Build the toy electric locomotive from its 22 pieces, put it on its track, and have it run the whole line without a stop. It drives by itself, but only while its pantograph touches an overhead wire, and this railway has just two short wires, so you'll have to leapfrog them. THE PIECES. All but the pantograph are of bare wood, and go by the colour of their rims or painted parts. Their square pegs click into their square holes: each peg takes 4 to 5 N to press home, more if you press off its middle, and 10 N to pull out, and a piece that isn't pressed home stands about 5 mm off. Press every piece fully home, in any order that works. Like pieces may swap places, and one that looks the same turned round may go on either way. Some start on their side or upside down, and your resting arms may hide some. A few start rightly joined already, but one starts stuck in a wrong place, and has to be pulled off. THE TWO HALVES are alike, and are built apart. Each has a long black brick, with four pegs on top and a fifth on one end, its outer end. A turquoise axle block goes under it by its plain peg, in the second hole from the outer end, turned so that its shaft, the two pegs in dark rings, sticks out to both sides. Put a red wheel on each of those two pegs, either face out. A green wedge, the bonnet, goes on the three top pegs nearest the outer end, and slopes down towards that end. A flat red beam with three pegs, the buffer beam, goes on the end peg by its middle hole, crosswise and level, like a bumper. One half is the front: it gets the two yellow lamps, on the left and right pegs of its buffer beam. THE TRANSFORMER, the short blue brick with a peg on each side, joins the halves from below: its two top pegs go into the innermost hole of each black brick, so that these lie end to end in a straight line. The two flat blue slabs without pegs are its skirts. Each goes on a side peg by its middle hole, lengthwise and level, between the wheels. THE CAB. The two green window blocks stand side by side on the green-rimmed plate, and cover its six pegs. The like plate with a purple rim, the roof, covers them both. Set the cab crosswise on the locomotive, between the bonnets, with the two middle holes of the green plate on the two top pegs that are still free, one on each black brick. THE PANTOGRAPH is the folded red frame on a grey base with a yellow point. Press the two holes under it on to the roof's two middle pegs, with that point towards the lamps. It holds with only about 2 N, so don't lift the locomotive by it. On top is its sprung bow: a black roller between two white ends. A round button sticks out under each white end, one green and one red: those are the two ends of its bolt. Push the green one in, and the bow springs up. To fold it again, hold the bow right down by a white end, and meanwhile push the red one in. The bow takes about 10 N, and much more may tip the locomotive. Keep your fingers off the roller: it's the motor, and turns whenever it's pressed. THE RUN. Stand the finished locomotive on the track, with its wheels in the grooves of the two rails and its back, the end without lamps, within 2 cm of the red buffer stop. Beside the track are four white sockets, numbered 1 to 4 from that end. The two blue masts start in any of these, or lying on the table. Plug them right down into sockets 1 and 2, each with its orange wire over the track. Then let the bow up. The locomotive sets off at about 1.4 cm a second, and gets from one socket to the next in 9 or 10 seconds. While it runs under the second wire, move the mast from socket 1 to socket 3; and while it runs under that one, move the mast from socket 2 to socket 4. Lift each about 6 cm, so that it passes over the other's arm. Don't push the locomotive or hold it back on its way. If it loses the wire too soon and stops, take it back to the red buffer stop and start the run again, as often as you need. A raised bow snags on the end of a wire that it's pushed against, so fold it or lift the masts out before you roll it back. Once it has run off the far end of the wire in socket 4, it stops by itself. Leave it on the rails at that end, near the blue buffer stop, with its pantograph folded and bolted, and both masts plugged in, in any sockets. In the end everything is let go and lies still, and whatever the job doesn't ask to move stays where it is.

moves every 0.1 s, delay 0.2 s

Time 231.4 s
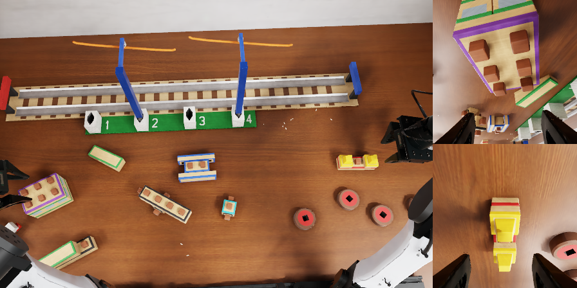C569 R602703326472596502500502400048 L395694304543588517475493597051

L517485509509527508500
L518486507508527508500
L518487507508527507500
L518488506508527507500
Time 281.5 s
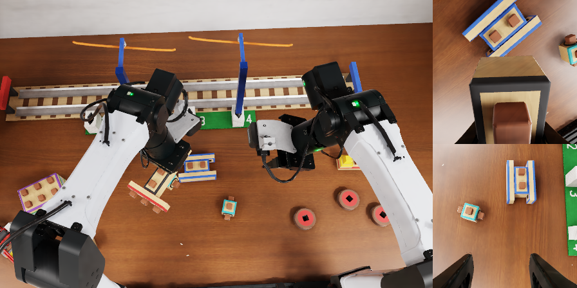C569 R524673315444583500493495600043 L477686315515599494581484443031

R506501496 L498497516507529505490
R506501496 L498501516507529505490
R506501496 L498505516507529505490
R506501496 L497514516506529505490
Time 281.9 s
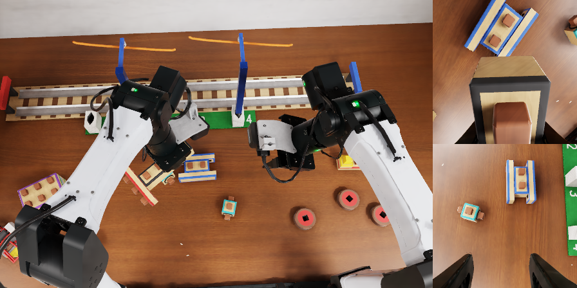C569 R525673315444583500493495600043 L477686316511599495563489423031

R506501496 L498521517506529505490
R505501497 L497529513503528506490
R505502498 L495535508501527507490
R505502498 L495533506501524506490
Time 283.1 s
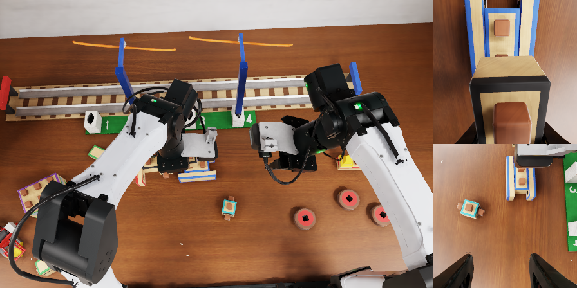C569 R526673314445583501494495600043 L477703321503600498511498401031

R501500498 L496514504500502503490
R501500498 L496515503
R501500498 L496514503
R501501498 L496511503
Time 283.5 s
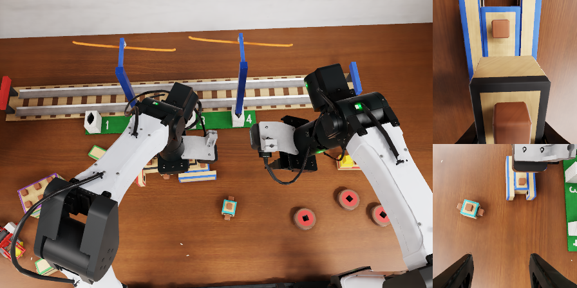C569 R526673314445584501494494600043 L477706321503600499509498400031

L496508503
L496507503
L496506503
L497506503
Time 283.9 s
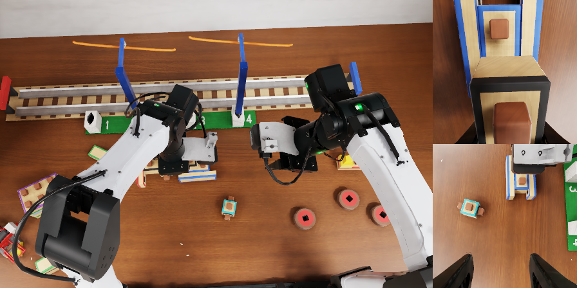C569 R526673314445584501494494600043 L476707321503600498509498400031

L497506504
L497506504
L496506504
L496506504
L496506504
L497506504
L496506504
L497505503
L497503503
L497503503
L498503503
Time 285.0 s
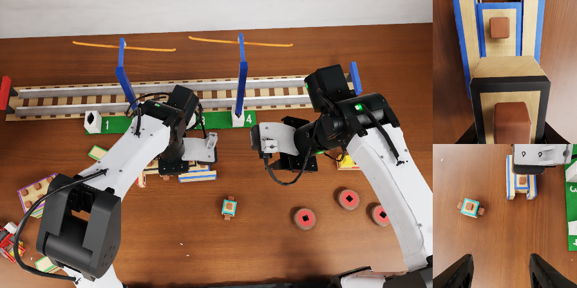C569 R526674314445584501494494600043 L476708321502600498508498400031

L498503503
L498503503
L498503503
L498503503
L498503503
L498501502
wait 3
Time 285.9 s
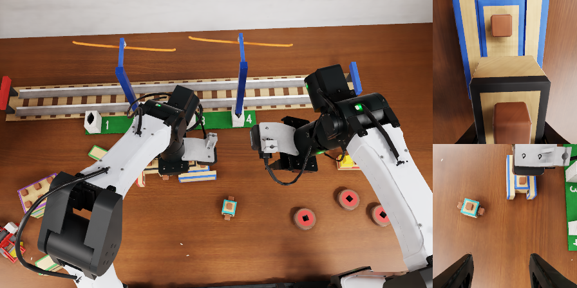C569 R526674314445584501494494600043 L476709321500600498508498400031

L499502502
L499503503
L499505503
L499506503500500501490
L499505502
L499503501
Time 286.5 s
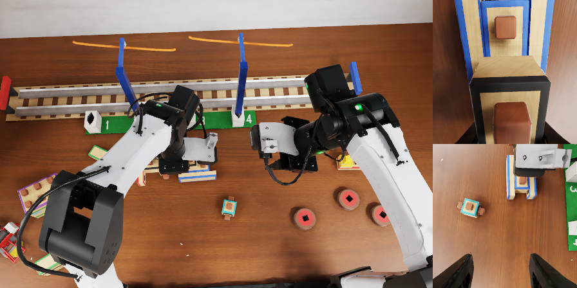C569 R526674314445584501494494600043 L476710322500600499507499400031

hold
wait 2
L499502499
L499504499499499501490
L499505498
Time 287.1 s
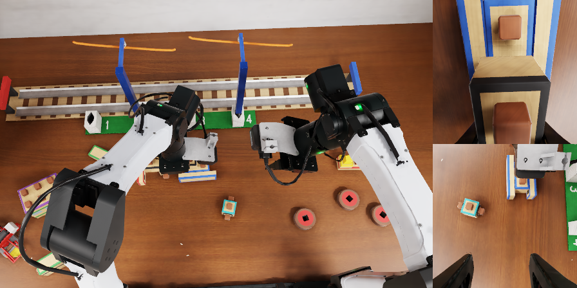C569 R526674314445584501494494600043 L476711323500600499507499400031

L499506497498499501490
L499505497498500501490
L499507497497500501490
L499506497
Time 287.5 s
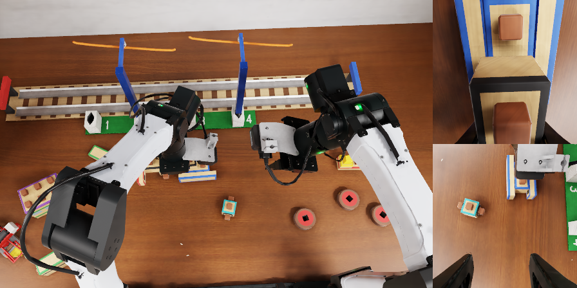C569 R526674314445584501494494600043 L476711323499600498507499400031

L499506497
L499506497
L499506497
L499506497
L499506498
L499506498
L499506498
L500506498
L500506498
L499506497
L499506497
L499506497
L499506495497500501490
L499506493496500501490
L499506493496500501490
L499506493496500501490
L499506493496500501490
L499506494496500501490
L500506494497500500490
L501506494497499500490
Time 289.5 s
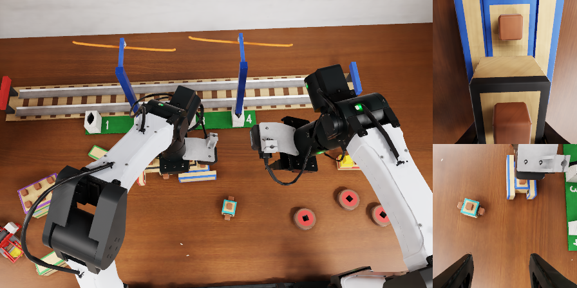C569 R526674314445584501494494600043 L476711323499600498507498400031

L501506495
L502506496498499500490
L501506498
L500506498499499500490
L499506499
L497506499
L496506498498500501490
L496506497
L495506495497500502490
L495506494497500502490
L496506493496500501490
L498506492496500501490
L500506492496500501490
L501506492496500500490
L502506494497500500490
L503506495498499499490
L503506497
L502506498499499500490
L500506499
L499506500
L498506497
L498506495497500501490
L499506494497500501490
L499506495
L499506495
L499506496
L499506495
L499506495
L499506496
L498506496
L498506496
L499506495
L499506495
L499506495
L499506495
L499506495
L499506496
L499503497499499500490
L499500498
L500498499500500500490
L501495500501500499490
L501495501
L501495501
L501495501
L501495501
L501495501
L501496501
L501496501
L501496501
L501496501
L501496501
L501496501
L501496501
L501496500
L501496501
L501496501
L501496501
L501496501
L500496500
L500497499
L499497499500500500490
L499497498
L499497498
L499497500
L499497500
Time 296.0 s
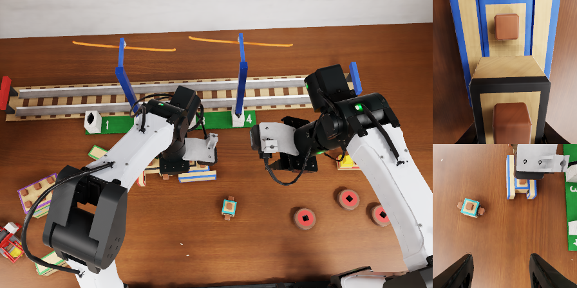C569 R526674314445584501494494600043 L476711322499600497507497400031

L499497500
L500497500
L500497500
L499497500
L499497500
L499497500
L500497500
L500497500
L499498500
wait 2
L499500499
L499501499500499500490
L499503498499500501490
L499505498
L499506499498500501490
L499508498
L499507498
L499507498
L499507498
L499507498
L499507498
L499507498
L499507498
L499507498
L499507498
L499507498
L499506498
L499505498
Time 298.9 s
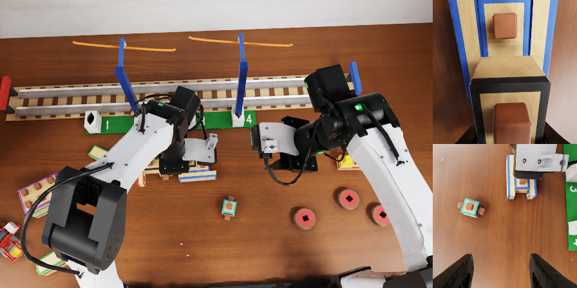C569 R526674314445584501494494600043 L476711322499600497507497400031

L499504499
L499504499
L499503499
L499503499
L499503499
L499503499
L499503499
L499503499
L499503499
L499503500
L499502500
hold
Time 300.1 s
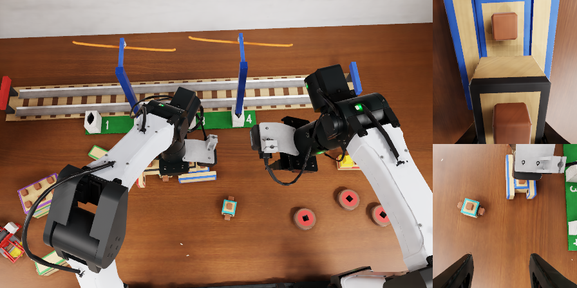C569 R526674314445584501494494600043 L475712321498600496507496400031

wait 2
L498505498500500501490
L496510496499500502490
L494513493
L492516491498500503490
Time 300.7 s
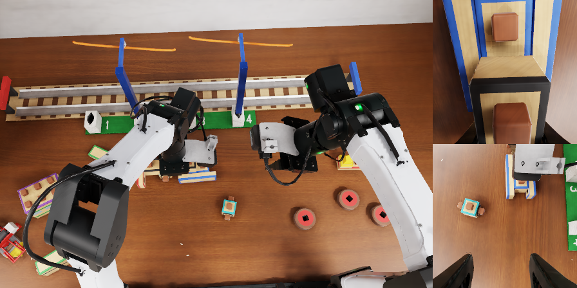C569 R526674314445584501494494600043 L475713321498600495507496400031

L491519489497500504490
L489519487496500504490
L490519487496500504490
L490519487495500504490
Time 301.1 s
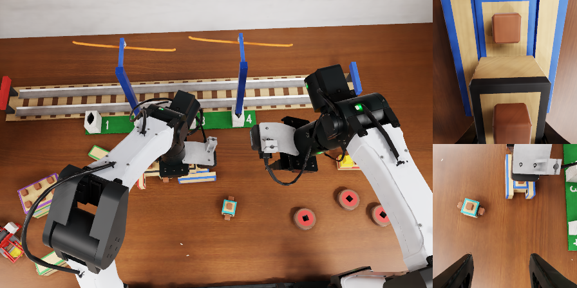C569 R526674314445584501494494600043 L475714321499600497507497400031

L490519487494500505490
L490519487494500505490
L493513491496500503490
L496507495498500501490
L498502497499500500490
L500497500501500499490
L499497500
L499497500
L499497500
L499497500
L499497500
L499497500
L499497500
L500497500
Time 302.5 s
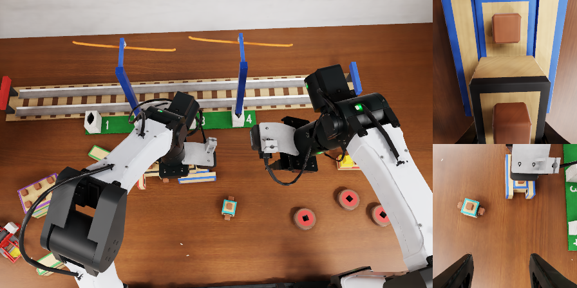C569 R526674314445584501494494600043 L475714321500600499507499400031

L500498501
L500498501
L500497501
L500498501
L500498501
L500498501500500500514
L500498501500500500507
L501498501501500500505
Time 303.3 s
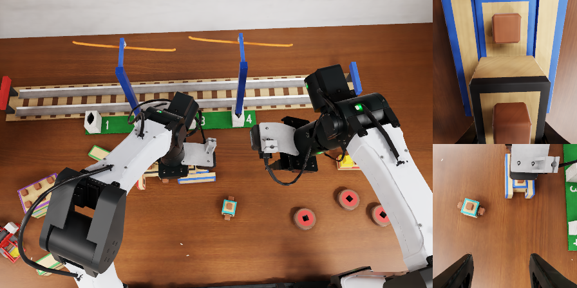C569 R526674314445584501494494600043 L475714321500600499507499400032

L501498502
L502497501
L502496502
L502496503
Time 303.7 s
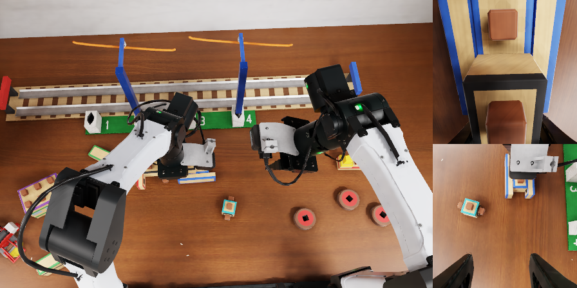C569 R526674314445584501494494600043 L475715321500600498507498400038

L502493503
L502490503502500499500
L502483504504500498500
L502476504506500498500
L502468503508500497500
L502465502509500497500
L501466501506500498500
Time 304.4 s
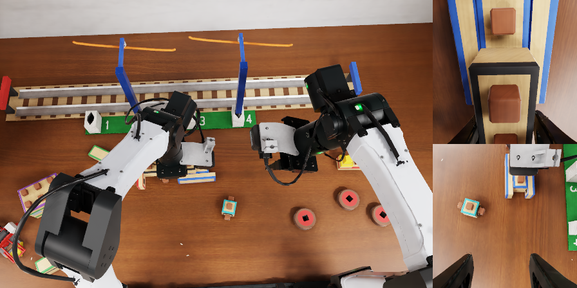C569 R526674314445584501494494600043 L474711321501600501507501400038

L501469500
L503473504499499501500
L505472512498499501500
L502474514499494501512
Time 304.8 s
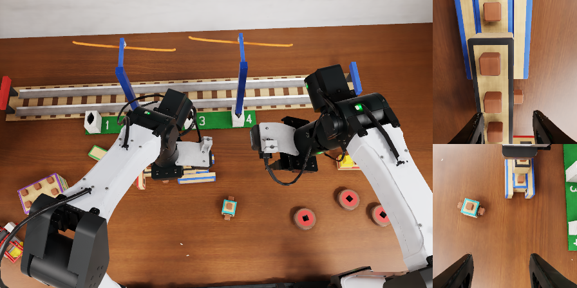C569 R526674314445584501494494600043 L473702318501600502507502400038

L497482511499489501512
L490485507499481501507
L487484508501476501500
L485483507503473501500
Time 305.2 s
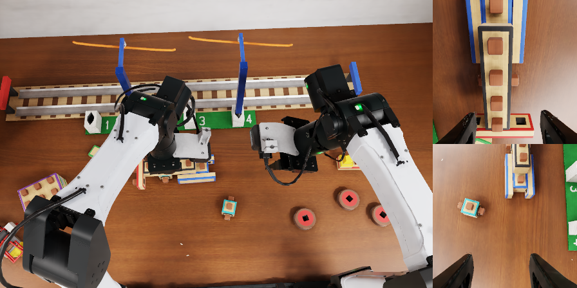C569 R526674314445584501494494600043 L472695318499600498512498401049

L484480506504472502500
L483477504505471502500
L483473505507471502500
L482473504508471502500
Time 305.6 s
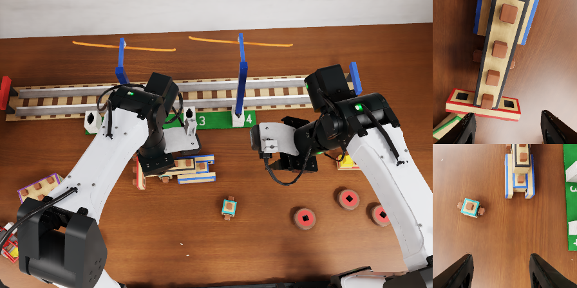C569 R526674314445584501494494600043 L466692317498600494536496407050

L482474504507471502500
L482478502507471503500
L482481502507471503500
L482484501506470503500
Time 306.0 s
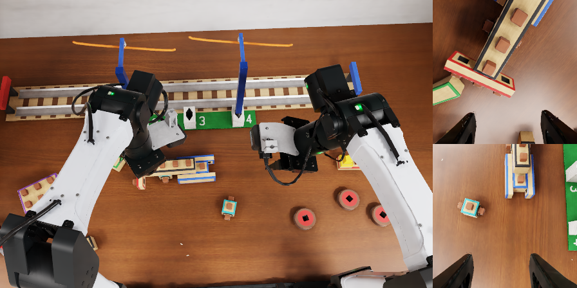C569 R526674314445584501494494600043 L460687315497600496560498420050

L481486498505470503500
L481490496504470503500
L481491494504471503500
L481493491503471504500
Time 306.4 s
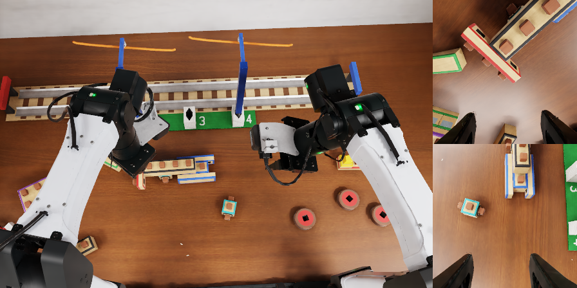C569 R526674314445584501494494600043 L455684314496600498580502440050

L481494491503471504500
L482495491503470504500
L481495491504470504500
L482495490504470504500
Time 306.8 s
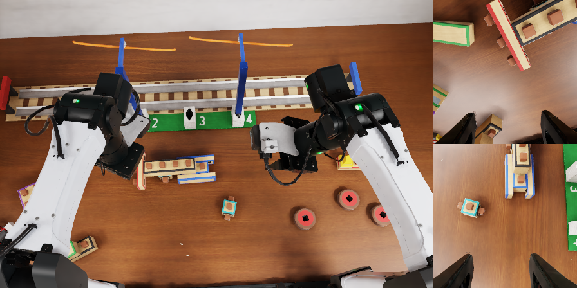C569 R526674314445584501494494600043 L449683311495600499594505465050

L482495490503470504500
L482496490503471504500
L482497490503471505500
L482496489503471505500
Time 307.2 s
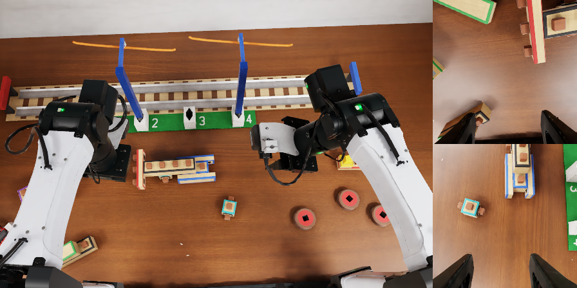C569 R526674314445584501494494600043 L444682308493600499600507493050

L483496489504471505500
L483496488504470505500
L483496488504470505500
L483497489503470505500
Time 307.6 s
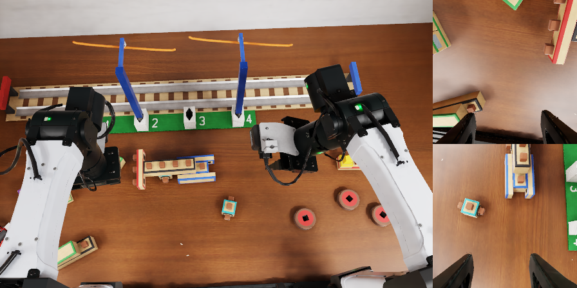C569 R526674314445584501494494600043 L439682304491600499597509520050

L483497488503471505500
L484498488503471505500
L484497487503471505500
L485497487503471506500
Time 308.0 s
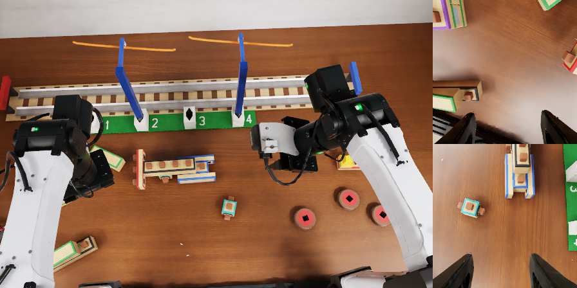C569 R526674314445584501494494600043 L435682300489599498588510547050

L485498486503471506500
L485498486504471506500
L485498486504470506500
L485498486503470506500
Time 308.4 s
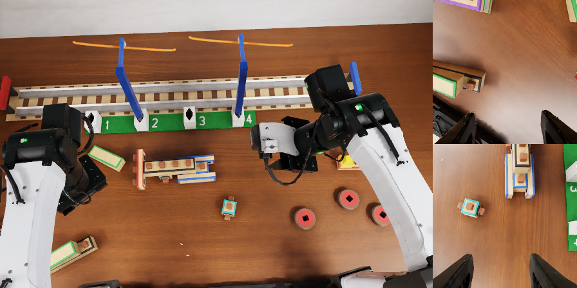C569 R526674314445584501494494600043 L431682296487599497571511569050

L486499486503470506500
L486499485503471506500
L487499485503471506500
L487501485503471506500
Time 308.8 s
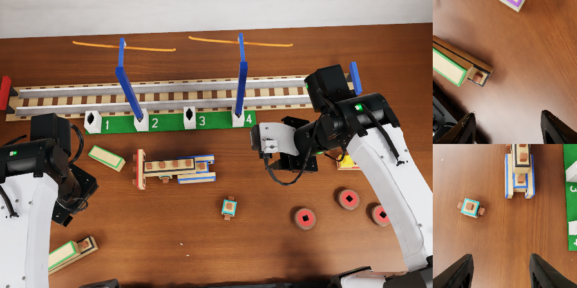C569 R526674314445584501494494600043 L427683291486599496548511587050

L487503485503471507500
L487505486503471507500
L487506486503471507500
L488508487504471507500
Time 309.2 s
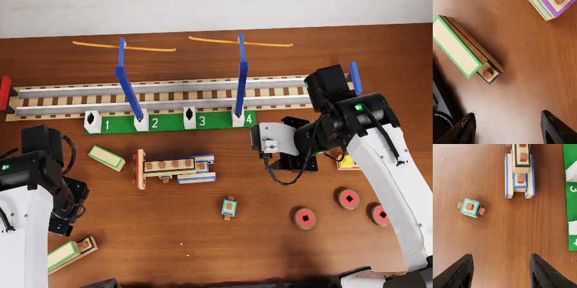C569 R526674314445584501494494600043 L424684285484599494522510597050

L488509487504471507500
L488509486504471507500
L488510486504471508500
L490509487503473508500
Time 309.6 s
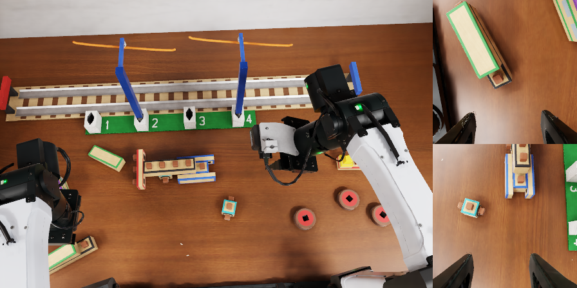C569 R526674314445584501494494600043 L422688280483598492494507600050

L490508488503474507500
L490507490503477507500
L491506490502479507500
L492507493501485506500
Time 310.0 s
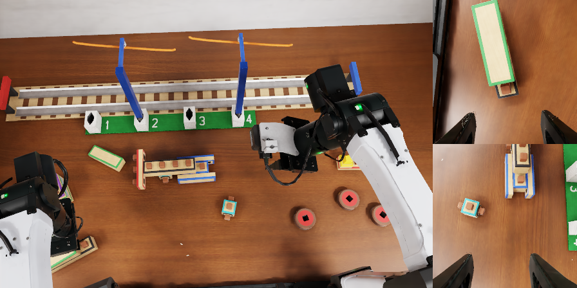C569 R526674314445584501494494600043 L420692276481598490469503595050

L491508496501489505500
L491508497500492504500
L492506497500494504500
L493506498500496504500
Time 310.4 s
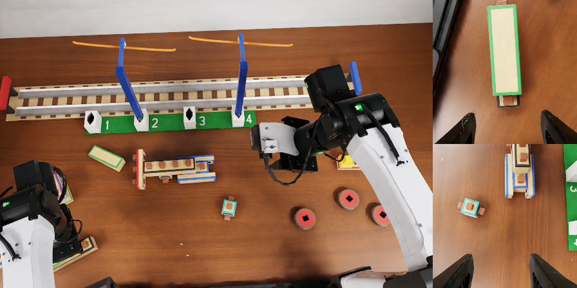C569 R526674314445584501494494600043 L419696273480597489455501589050

L493506498499497504500
L493506498499498504500
L493505498499498504500
L493502499499499503500
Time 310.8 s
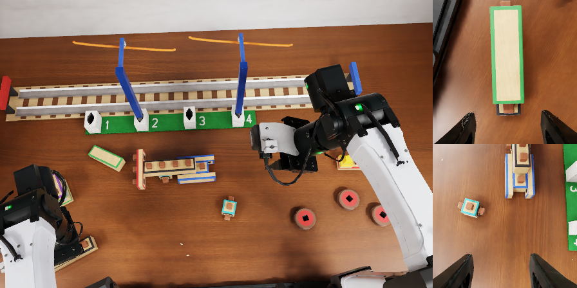C569 R526674314445584501494494600043 L418699273480597489453500588050

L494499500499499503500
L494498500499499503500
L495498501499500503500
L495498501499500503500
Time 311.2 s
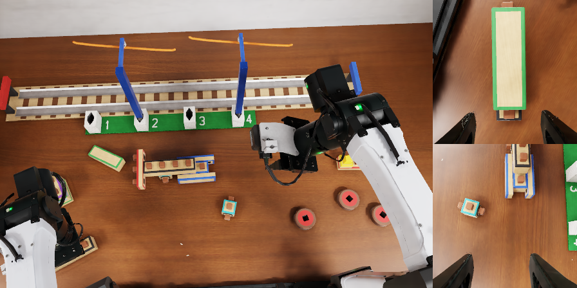C569 R526674314445584501494494600043 L418700272480597489452500587050

L495498501499500503500
L495498501499500503500
L495497501499500503500
L495498501499500503500
L496498501
L497498501
